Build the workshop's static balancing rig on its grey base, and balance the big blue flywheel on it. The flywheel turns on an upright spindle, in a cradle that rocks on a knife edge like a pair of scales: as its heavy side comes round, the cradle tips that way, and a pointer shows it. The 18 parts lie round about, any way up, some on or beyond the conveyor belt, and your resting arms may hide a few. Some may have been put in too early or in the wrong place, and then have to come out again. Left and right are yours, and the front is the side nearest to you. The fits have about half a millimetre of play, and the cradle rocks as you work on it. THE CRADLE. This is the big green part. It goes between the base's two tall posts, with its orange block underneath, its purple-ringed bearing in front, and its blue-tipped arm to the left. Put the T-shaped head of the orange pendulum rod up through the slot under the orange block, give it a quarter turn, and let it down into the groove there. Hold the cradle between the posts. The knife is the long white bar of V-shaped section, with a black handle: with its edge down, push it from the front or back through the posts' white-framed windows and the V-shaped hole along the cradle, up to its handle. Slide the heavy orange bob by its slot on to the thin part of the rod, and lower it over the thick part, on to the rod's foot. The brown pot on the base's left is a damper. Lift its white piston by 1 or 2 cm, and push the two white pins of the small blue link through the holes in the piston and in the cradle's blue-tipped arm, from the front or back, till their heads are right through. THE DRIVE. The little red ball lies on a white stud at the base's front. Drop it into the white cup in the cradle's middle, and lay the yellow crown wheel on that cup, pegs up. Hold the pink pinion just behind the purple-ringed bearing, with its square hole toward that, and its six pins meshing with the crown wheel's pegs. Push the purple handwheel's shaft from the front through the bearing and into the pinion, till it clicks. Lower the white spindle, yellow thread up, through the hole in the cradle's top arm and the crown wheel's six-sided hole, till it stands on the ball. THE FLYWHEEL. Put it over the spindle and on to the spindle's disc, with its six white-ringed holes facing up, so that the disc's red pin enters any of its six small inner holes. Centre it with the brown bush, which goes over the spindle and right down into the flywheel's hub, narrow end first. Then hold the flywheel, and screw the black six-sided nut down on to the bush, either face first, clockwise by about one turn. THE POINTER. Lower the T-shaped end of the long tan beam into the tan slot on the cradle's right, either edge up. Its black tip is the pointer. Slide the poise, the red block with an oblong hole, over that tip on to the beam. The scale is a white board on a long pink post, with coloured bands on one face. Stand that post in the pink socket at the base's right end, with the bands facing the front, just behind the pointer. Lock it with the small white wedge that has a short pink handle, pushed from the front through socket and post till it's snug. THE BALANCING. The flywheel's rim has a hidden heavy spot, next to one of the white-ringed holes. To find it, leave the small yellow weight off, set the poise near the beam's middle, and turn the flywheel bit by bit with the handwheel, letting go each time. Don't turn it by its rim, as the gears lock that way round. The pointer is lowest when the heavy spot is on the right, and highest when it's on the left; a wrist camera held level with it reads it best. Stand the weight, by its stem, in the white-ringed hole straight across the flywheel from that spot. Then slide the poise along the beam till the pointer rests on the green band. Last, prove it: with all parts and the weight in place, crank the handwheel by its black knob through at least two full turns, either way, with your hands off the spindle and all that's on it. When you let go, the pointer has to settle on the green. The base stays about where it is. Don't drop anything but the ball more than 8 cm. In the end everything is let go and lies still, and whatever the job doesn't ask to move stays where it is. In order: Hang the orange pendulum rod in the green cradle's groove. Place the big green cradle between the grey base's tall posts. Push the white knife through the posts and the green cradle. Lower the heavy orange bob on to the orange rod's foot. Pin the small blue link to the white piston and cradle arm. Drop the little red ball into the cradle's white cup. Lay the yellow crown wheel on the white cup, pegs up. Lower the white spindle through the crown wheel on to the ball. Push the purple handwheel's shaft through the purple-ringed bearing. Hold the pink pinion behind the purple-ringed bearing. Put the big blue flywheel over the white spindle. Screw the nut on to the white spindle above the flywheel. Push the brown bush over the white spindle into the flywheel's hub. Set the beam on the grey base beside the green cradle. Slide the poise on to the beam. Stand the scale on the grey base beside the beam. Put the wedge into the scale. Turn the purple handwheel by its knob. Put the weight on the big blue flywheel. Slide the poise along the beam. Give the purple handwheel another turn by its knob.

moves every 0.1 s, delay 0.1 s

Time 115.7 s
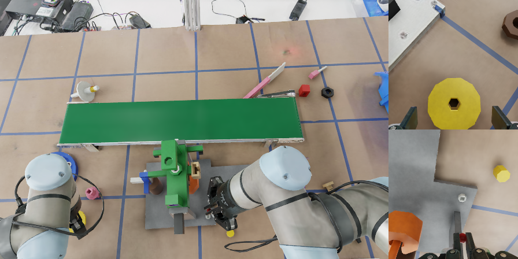C566 R501665268453587487525500403010 L402694260474594477436500577087

R485397530496514524490 L495517496
R479401537496515525490 L496510497
R479417543497513522490 L498505499500500500460
R481431547498511520490 L499502499500500500460
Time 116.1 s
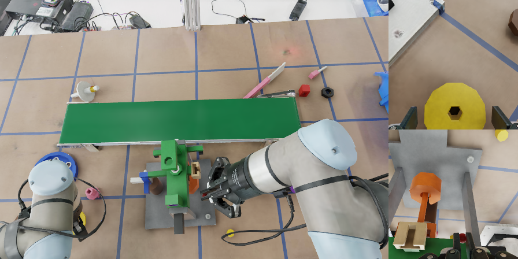C566 R497642276435576491513500401010 L401697259474594477436500577087

R482454544499509515490 L499501500500500500460
R482472541499506511490
R479491531499504508490 L499500500500499500460
R476505521500503505490 L500500500500499500460
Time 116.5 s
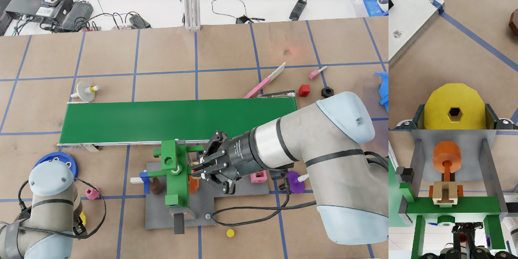C566 R493634284428569494508500400010 L401697259473594478436500577070

R476511512500502503490 L500500500500499500460
R478514505 L500500500500500500460
R484511502
R490507500
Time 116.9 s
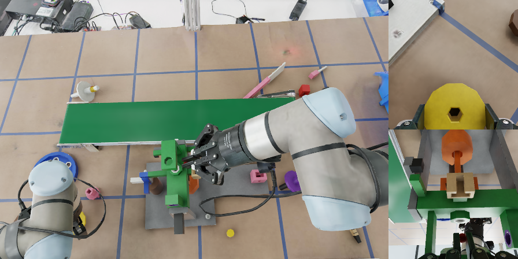C566 R487637287426567495506500400010 L401697259473594478435500576070

R494504500
R497502500
hold
hold
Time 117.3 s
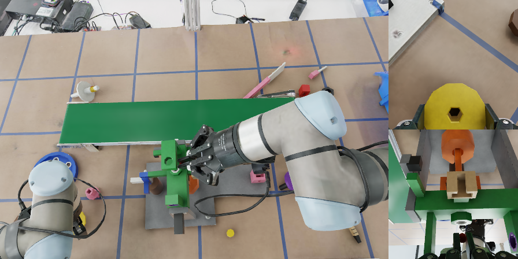C566 R486638287426567495506500400010 L401697259473594478436500577070

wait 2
R498502499
R495504499
R492508499
R489511499
